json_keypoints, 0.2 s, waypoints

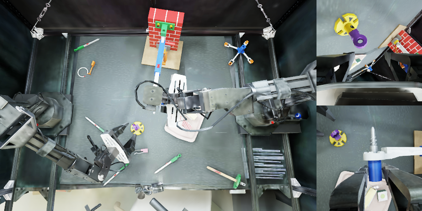R -6 -27 269, 22 48 -85, 97 -12 19, 17. L -84 92 104, 73 -37 -57, 68 43 59, 53. Camera -165 -10 877, 23 -1 -97, -1 -100 1
{"right": {"points": [-33.0, -84.9, 370.7, -24.5, -24.8, 265.4, 12.0, -29.4, 272.4]}, "left": {"points": [-171.5, 136.5, 172.0, -58.7, 108.0, 125.2, -108.3, 76.4, 81.9]}}

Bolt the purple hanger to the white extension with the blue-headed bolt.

{"right": {"points": [-33.4, -86.5, 370.5, -16.3, -26.8, 267.3, 3.2, -29.1, 271.1]}, "left": {"points": [-169.4, 136.4, 169.2, -56.2, 108.3, 122.9, -106.0, 76.3, 79.0]}}
